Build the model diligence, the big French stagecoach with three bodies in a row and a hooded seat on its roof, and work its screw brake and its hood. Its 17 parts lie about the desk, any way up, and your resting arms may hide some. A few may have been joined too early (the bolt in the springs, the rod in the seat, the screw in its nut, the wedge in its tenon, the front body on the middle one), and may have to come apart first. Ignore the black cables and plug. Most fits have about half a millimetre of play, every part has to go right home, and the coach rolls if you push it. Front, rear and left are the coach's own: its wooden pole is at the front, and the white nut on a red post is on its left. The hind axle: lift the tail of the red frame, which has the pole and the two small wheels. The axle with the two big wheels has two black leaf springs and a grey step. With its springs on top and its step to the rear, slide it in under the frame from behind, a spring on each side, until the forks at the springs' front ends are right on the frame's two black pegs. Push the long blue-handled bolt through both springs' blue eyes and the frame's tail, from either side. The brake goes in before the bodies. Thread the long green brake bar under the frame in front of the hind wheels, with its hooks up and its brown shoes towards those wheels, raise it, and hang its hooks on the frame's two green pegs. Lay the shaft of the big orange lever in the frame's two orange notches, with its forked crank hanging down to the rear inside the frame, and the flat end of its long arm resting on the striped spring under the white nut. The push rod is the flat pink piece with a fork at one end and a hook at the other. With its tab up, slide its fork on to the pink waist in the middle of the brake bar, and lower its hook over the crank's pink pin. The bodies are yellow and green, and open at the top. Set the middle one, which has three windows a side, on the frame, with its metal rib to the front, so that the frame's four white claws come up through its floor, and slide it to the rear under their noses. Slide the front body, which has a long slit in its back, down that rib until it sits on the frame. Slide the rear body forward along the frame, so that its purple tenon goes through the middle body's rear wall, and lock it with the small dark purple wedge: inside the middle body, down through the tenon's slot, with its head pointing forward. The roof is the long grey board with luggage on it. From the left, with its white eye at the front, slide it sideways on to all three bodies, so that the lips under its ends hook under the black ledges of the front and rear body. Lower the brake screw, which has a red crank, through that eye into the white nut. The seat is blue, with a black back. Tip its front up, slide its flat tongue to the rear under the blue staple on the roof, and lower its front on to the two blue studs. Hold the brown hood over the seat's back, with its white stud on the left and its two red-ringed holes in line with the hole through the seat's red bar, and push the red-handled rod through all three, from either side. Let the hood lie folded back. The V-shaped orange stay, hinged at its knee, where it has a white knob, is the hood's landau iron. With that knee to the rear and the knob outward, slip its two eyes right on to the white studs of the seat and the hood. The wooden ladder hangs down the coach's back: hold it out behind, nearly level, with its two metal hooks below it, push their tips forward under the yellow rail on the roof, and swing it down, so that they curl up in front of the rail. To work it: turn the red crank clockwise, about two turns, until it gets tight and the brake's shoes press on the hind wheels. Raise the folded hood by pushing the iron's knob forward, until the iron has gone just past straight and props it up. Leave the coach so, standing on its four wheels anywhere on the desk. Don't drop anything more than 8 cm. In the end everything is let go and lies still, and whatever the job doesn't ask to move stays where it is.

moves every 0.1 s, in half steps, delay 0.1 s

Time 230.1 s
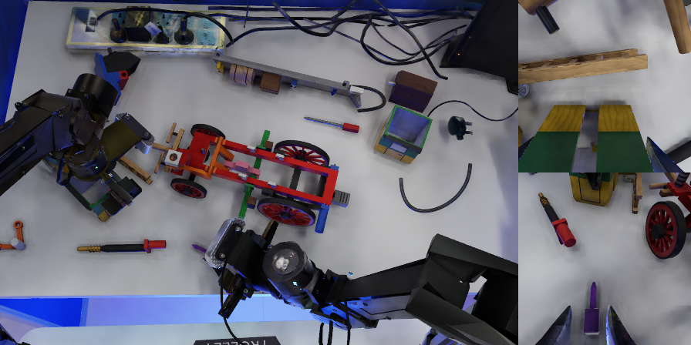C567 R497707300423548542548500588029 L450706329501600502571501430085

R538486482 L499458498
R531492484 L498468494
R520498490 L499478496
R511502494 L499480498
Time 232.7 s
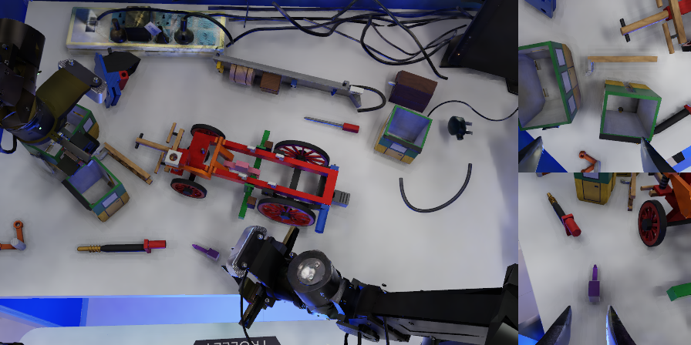C567 R503705297424550542548500588029 L439680337512597521581503442077

L465536542526488481500
L471548541524490484500
L478548538521492487500
L490524528516496491500
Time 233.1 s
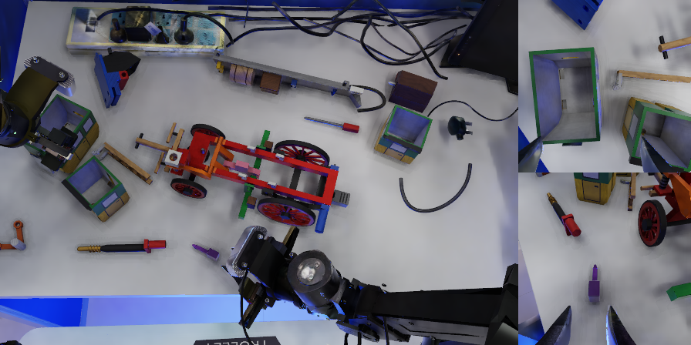C567 R503705297424550542548500588029 L432689343518592534586502450077

L493522523512498492500
L493528519510498493500
L491530518508496493500
L495524516508498493500
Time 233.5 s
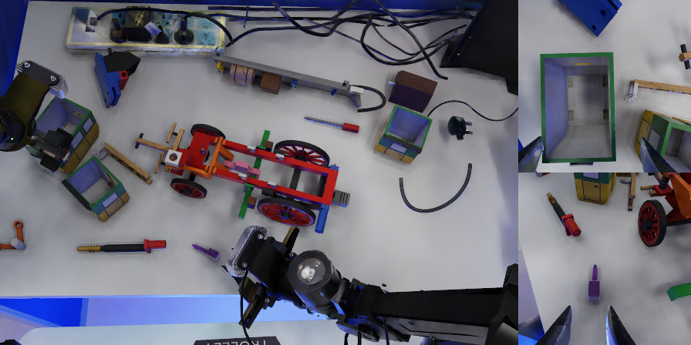C567 R503705297424550542548500588029 L430694345520590540588502452077

L497520516508498493500
L498518513507498496500
L499516511505500496500
L499516511505500496500
